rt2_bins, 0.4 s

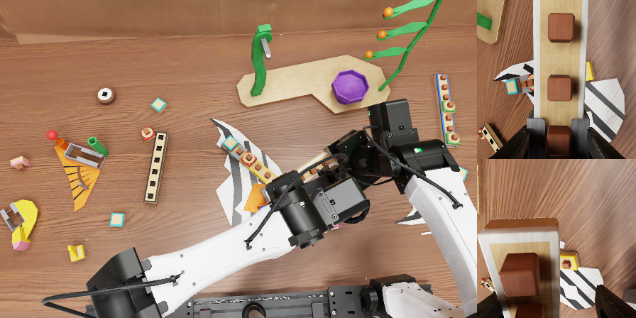R 291 -174 170, 34 31 -89, -78 -43 -45, 57. L 231 -61 187, 55 0 -84, -75 -44 -49, 38. Camera 44 46 888, 34 -2 -94, -6 -100 0

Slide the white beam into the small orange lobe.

0 122 125 144 127 126 129 100 127 127 128 128 129 127 255
